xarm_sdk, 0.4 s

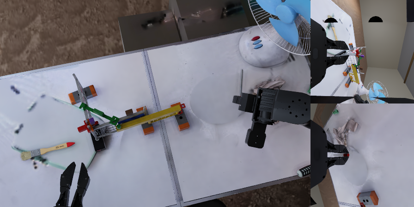R 419 -390 50, 39 -14 -91, 48 87 7, 12. L 358 189 152, 89 -39 -24, -40 -91 -2, 21. Camera 150 21 1112, 32 -11 -94, -33 -94 0
right.set_servo_cartesian([419.0, -390.0, 50.0, 175.4, 23.8, 149.3])
right.set_gripper_position(98)
left.set_servo_cartesian([357.5, 188.6, 152.1, -174.2, -76.3, -29.5])
left.set_gripper_position(165)

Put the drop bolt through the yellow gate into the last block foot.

right.set_servo_cartesian([431.4, -371.5, 86.9, 164.9, 14.4, 134.8])
right.set_gripper_position(0)
left.set_servo_cartesian([357.4, 188.4, 152.1, -174.2, -76.3, -29.5])
left.set_gripper_position(167)
